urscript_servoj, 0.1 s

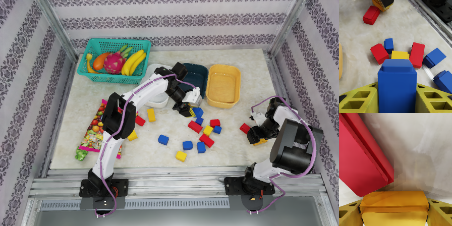R joints -21 87 45 -50 0 -38, 204 -387 18, -3 1 -100, 27 -96 -2, 63. L joints -39 129 113 -62 50 74, 293 -88 125, -37 -67 -64, -88 47 2, 31. Camera -164 10 939, 49 1 -87, -1 -100 -2
servoj([-0.3731, 1.5163, 0.7839, -0.8719, -0.0071, -0.6579]) # right
rq_move(82) # right
servoj([-0.6819, 2.2548, 1.9665, -1.0904, 0.8687, 1.2924]) # left
rq_move(170) # left

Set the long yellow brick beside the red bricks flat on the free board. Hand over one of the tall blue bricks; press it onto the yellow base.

servoj([-0.3861, 1.5133, 0.7680, -0.8358, -0.0137, -0.6798]) # right
rq_move(35) # right
servoj([-0.6837, 2.2652, 1.9936, -1.1192, 0.9110, 1.3196]) # left
rq_move(255) # left
